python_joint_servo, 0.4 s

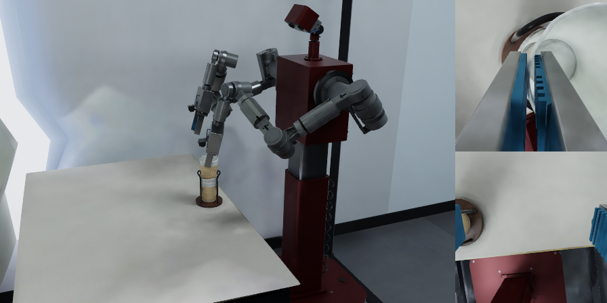R joints 165 -94 48 97 51 -132 -100, 403 -197 242, 30 6 -95, -15 -98 -11, 74. L joints -143 -106 153 -82 -39 100 -55, 420 14 176, 16 -24 -96, -37 -91 17, 4. Camera 946 1680 857, -32 -88 -34, -94 34 0
right.servo_j([2.877, -1.645, 0.830, 1.695, 0.898, -2.302, -1.743])
right.gripper.move(0.074)
left.servo_j([-2.502, -1.844, 2.662, -1.435, -0.676, 1.737, -0.968])
left.gripper.move(0.004)

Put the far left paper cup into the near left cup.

right.servo_j([2.874, -1.648, 0.828, 1.695, 0.898, -2.301, -1.742])
left.servo_j([-2.439, -1.838, 2.681, -1.425, -0.623, 1.702, -0.949])
left.gripper.move(0.001)
